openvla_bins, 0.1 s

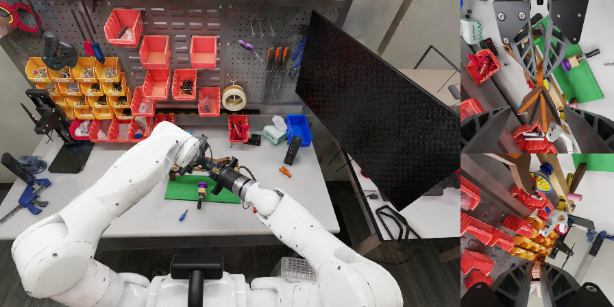R -84 43 874, -70 -37 61, -52 85 -8, 7. L -116 17 844, 6 15 99, -54 84 -10, 53. Camera 1046, 3 -62 -78

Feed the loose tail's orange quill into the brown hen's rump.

128 128 128 128 128 128 0 128 128 131 128 128 128 172
